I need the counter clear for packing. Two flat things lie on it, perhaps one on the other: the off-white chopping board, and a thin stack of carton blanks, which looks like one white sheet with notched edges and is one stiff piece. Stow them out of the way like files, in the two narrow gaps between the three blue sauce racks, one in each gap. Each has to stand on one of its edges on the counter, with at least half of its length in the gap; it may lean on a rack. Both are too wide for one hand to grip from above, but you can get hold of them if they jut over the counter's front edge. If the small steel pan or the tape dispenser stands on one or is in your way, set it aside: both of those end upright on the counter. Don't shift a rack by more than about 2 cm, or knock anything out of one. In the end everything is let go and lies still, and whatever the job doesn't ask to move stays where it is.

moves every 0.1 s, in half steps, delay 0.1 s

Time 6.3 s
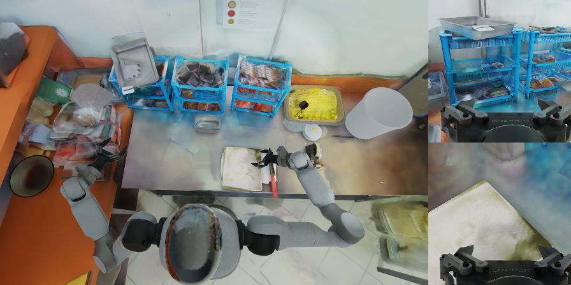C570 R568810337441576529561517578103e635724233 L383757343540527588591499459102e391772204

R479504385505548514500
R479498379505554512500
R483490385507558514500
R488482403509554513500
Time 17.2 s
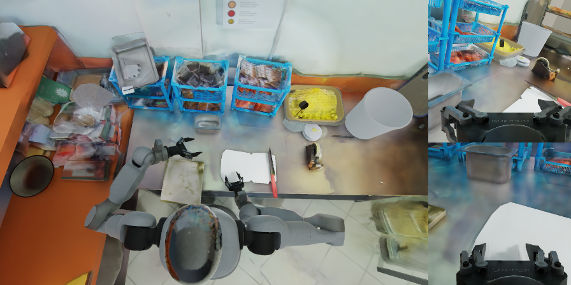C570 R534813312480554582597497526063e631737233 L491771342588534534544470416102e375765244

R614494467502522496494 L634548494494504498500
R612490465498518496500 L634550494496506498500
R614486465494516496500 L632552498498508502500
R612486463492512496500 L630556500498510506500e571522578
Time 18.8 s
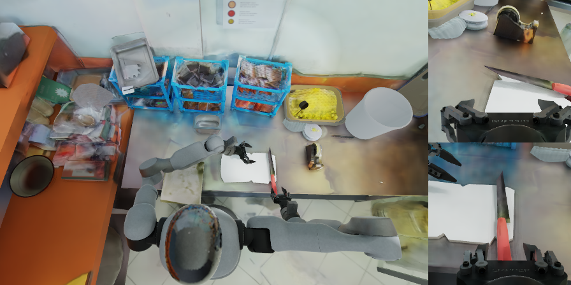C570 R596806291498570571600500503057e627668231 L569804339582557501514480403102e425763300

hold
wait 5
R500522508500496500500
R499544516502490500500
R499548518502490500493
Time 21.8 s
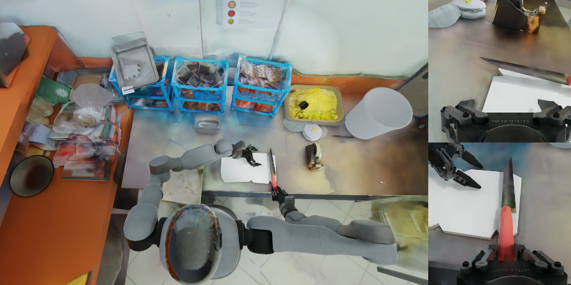C570 R596816294494574566600500509025e631677227 L580818337581558501514482403102e435761303

R498494502e497498488 L467498422e441500494
R498496502 L463500414
L463498412
L465500412
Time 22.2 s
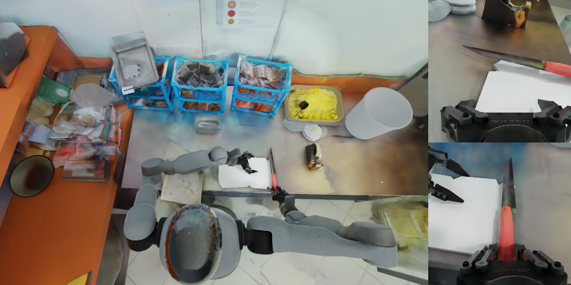C570 R596816294494575566600500509025e631676226 L573818325582558501513482403102e425762301

L465500416e449496489
L470500430e458486499
L475502443498502500500
L482498463
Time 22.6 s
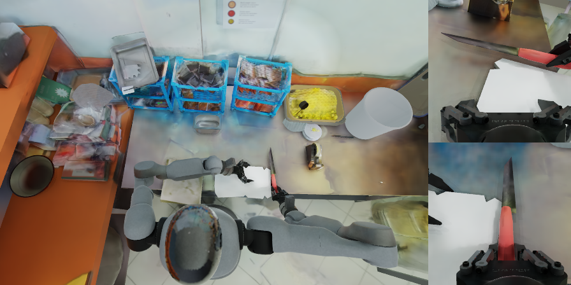C570 R596815294494575566600500509025e630676226 L566818313582557500513481403102e416762298

L486498467
L495484482500500500500e491474519
L504470496e500464530
L504466504
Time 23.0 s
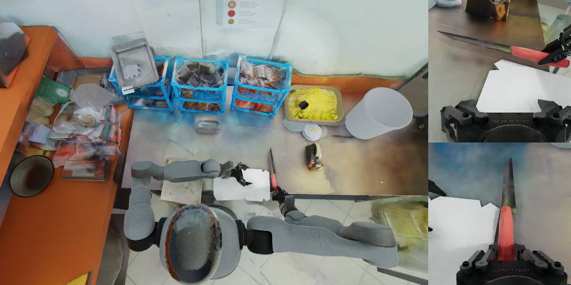C570 R596815294494575566600500509025e630676226 L564816309582557500514481403102e413760298

L504472506498500500500
L502484500
L502490502e501484512
Le501486512
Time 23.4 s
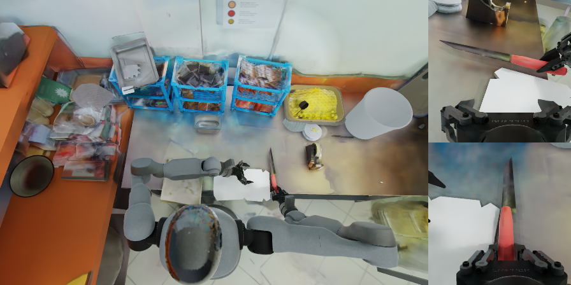C570 R596815294494575566600500509025e630676226 L565812310582557500514481403102e414757301

hold
L500500496
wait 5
R504506502
R506512504
R508516504
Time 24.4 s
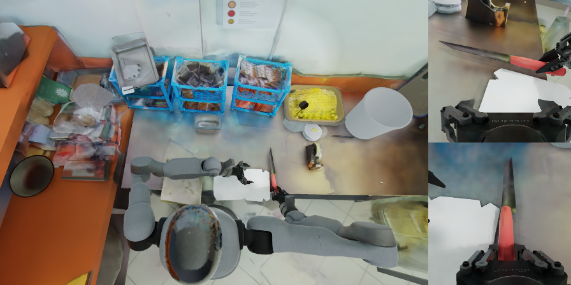C570 R596816294494575566600500509025e631676226 L565811310582557500514481403102e414756302

R504514502498500500490
R502508502498500500515
R502504502498500500515
R502502502500500500512
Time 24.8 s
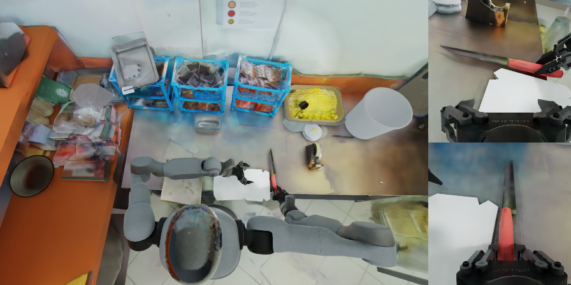C570 R597818294494575566600500509031e631678226 L565811310582557500514481403102e414756302

R502502500
hold
R502504498
hold
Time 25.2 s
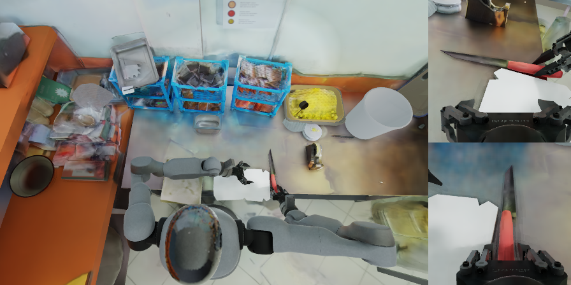C570 R597818295494575566600500509038e631677226 L565811310582557500514481403102e412756301

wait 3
R504480494 L472500502496492494500
R505458488498500498500 L444500503491484491500
R501448482498500502500 L412494507483470479494
R489450479499500510500 L404472508478462467494
R464472472502498528500 L390474501476460463490
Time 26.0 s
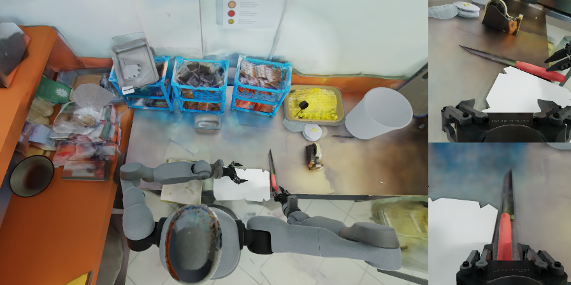C570 R597811292492576565600502510038e628670225 L552810312587548509526470408099e398757292

R440492468503496544500 L393464494476460461493
R428502462501494552500 L395466482471462460491
R420498463503494556500 L400462476471464458494e418486379
R415498461504494558500e525562488 L402466466471468458491e433480384
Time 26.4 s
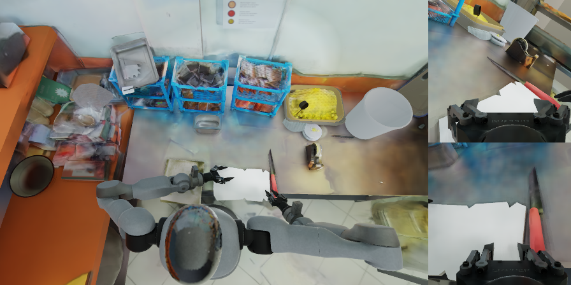C570 R583808285466567566593534514038e628670225 L530804311592526529538445426089e376756269

R411500459502494558500e527576488 L404466462471468458493
R410500463500494558500 L403470454471470460490
R405500462500494558500 L402472444470472460493
R405502460498496558500 L400478434466472460489
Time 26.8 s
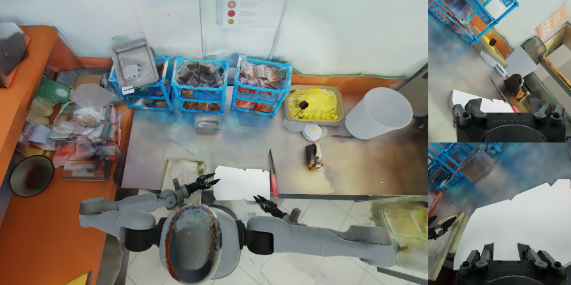C570 R566806278441549564573566518038e633683224 L512798305589507544533423445080e365750251

R403504458496498558500 L397482424464472460492e469454422
R401508456494500559505 L397486414464474462488e475454421
R397512454494502559505 L396490412464474464491
R399518456491510557505 L398500410464472468487
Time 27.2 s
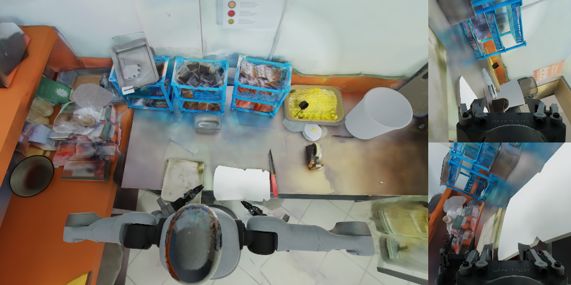C570 R543806270424517563535592517041e635712228 L488792288577495563513404476066e359740235

R401524458489514555500 L400512406466474472491
R420532467487528547500 L409526415471474478489
R441542478484540537500e435636426 L415536427477474485493e504490436
R486544493487550521505e438594396 L435538446485478491500e510500431
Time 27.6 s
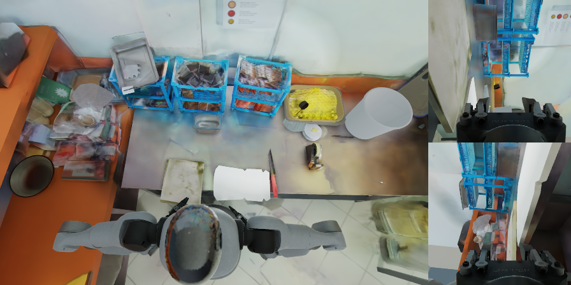C570 R526811264433496574501600507044e628742226 L469794272562496578496400499053e357735227

R529546510488560507505 L444542463490480497500
R565538516494562496500 L446552475494476502500
R577524517496560494500e452516399 L444566471496472504500
R587512517498552492500e460494400 L443582479503466510500e553540391
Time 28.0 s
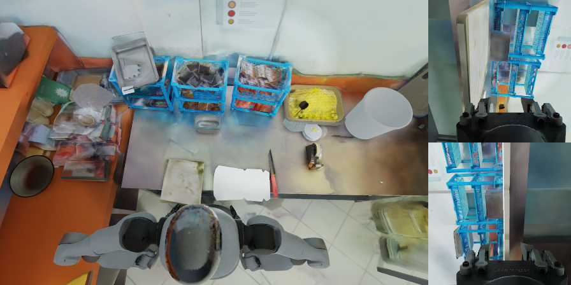C570 R532819266468498595498600501048e617755208 L457803265547501588492400505051e361737214

R593502514498550494500 L443592489507464516500e572544373
R561496510500532498500 L458570495505474514500
R526494506500516502500 L478542497504486508500
R510496505e490490475 L492516500504494504500e522508471
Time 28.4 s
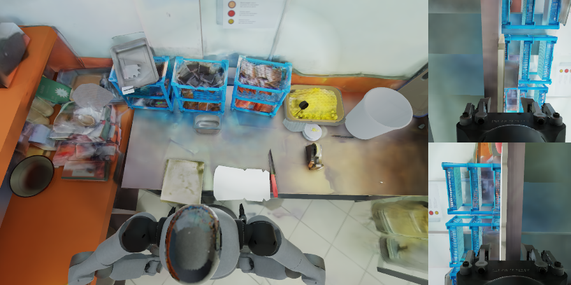C570 R546820268495500600501600500049e611754193 L448817263529501596499400501051e371745196

R504496504e493492480 L498506502e513500479
R504498500 L496502500
hold
hold
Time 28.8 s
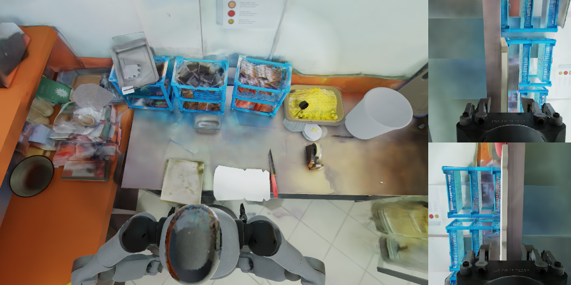C570 R547819268497500600500600500049e610753190 L448818263527500596500400500051e374746193

hold
R507494518502502500500 L505498522502496500500
R512490531502504500500 L511494541502490498500
R509492550502502500494e493498488 L518490565504492498492e524514474
R502494558502500498494e489500485 L521490575504498498492e523510477
R501496554502502500487 L514494573502498500488
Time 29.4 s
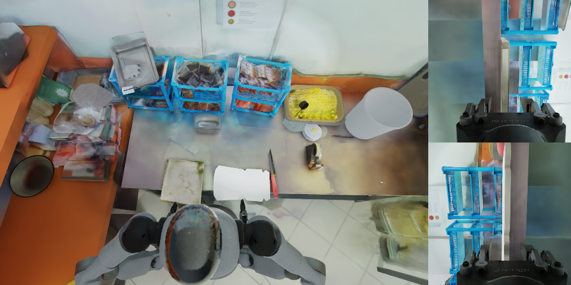C570 R548818275497499600500600501046e609753190 L451818271524499597499400499047e376749191

R499498548500500500490 L516496569500500500492
R494500536500498500489e487504487 L515498551500502500488e514512493
R493500524500498500493e482498475 L512500533500502500492e517504483
R500504508498502500466 L503504512498498500465
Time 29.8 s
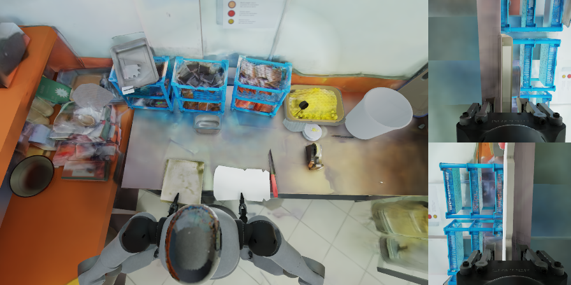C570 R547818283496500600500600500032e608754188 L454819283525499597500400499034e378751191

R500502502500500500469 L500498506500500500468
R500500500500500500480e489496483 L500498502500500500479
R500500500500500500492e489496483 L500500500500500500489e505498490
R502500500500500500492 L500500500500500500489e507498490
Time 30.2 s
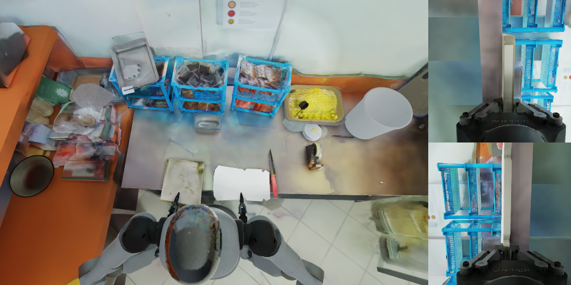C570 R547819284496500600500600500009e606754186 L454819284524500597499400500012e379751189

R502500500500500500492 L500500500500500500489
hold
hold
hold
R502466504 L498476502
